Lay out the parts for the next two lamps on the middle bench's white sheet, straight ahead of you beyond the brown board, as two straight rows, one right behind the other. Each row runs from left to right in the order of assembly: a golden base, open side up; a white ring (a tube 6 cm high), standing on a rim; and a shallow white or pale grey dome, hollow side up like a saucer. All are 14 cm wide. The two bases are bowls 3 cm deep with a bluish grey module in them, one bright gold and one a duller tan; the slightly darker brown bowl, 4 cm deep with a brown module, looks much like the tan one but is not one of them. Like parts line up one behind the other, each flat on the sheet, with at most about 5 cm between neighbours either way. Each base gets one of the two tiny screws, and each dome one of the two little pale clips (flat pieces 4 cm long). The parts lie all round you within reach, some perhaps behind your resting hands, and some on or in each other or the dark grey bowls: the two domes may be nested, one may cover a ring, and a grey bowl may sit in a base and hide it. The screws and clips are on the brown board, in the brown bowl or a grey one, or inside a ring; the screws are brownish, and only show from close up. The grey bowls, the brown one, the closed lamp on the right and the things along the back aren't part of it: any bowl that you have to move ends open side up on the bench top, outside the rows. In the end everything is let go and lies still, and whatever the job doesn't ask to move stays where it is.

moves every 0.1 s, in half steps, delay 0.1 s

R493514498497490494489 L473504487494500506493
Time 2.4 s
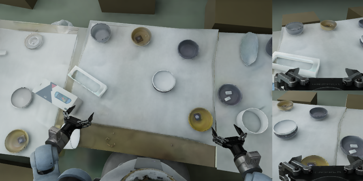C572 R592731279490558581599500512104e563691136 L424729302528557577593504464104e422696155

R486526497495482489489 L447508474489500508493
R486534494493478490492e568464492 L431510469486500511495e439448486
R485534496493478490487e572462494 L431512469486500511491e435438485
R487538493490478487489 L430514465484500513492
R485534493492478489492 L431514467486498511494
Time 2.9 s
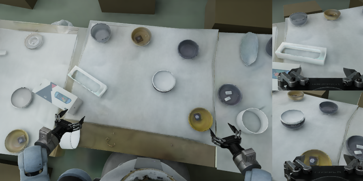C572 R589737278483563576595491529088e575685135 L411731296524566571592507462094e412687153

R483532494495478489487 L433510468487500513491
R485536493493478487489 L431510467487500513493e453438492
R483534494492478489492 L431510469486500511495e452432494
R485532496493478490487 L431514467484500513491
R485534496493478490489 L431512467484498513492
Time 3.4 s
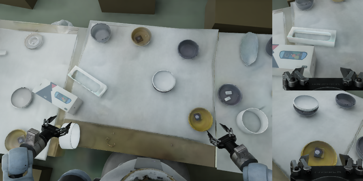C572 R585745277476570568586483547071e587681138 L395734288517576563591512461083e402674152

R486532494492480489492 L433510468486498511494
R485530496493478487488 L433510468487500513491e463436502
R483532497495476489489 L428512466487500513492e462428504
R485532496495478489492 L433512465486500511495
R486532497493478487487 L433514468486500511492
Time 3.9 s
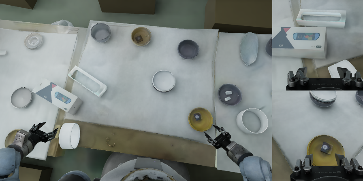C572 R581753276472576558573478564052e599679144 L379737280509584553590516459070e394662153

R483532497492478489489 L433516468486500511493
R486532497493478490493 L435518468486500511494e472452514
R485532496495478489488 L435522471486500511491e471450517
R485532496493478487489 L435526468486500511493
R483530497495478489492 L437526469489500511495
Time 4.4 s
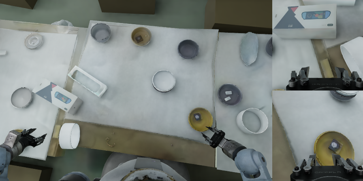C572 R578761275470583548556475579035e609676152 L363742272501591542588519457059e388652156

R493518498497488494500 L438528471489500511492
R499506499 L440534469487500510493e473466524
L444534471487500510495e473466526
L444536465486500508492
L441538468486500508493
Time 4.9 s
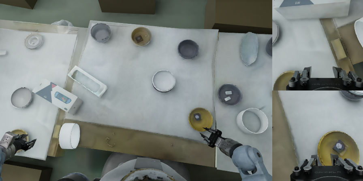C572 R576764274470585544550474583030e614676156 L348749266492594532586523455049e382646161

L441538468487500510495
L444536471487500510492
L444536468487500510493
L447532474489500508495e478484529
L466522480493500504500e484482521
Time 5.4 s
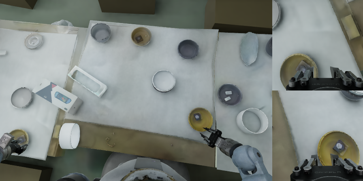C572 R576764274470585544550474583030e614676156 L333758259484596522584525452038e377644167

L472518483493500504493
L473520481493500504493
L475518486494500506495
L479514487496500504500
L483512491497500503500
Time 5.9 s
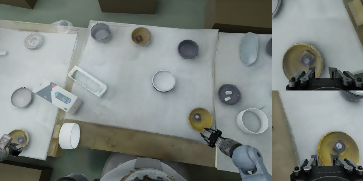C572 R576764274470585544550474583030e614676156 L326762255480597517583526451031e374642172

L485510493497500503500
L489508494e490488515
L490506496497502503500e490486515
L489506491
L490508493
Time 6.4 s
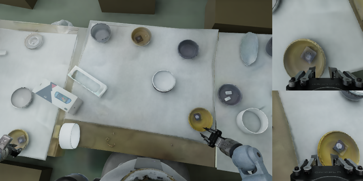C572 R576764274470585544550474583030e614676156 L323764254478596515582526450031e373641174

L490506493497500500500
L494504497
hold
hold
hold
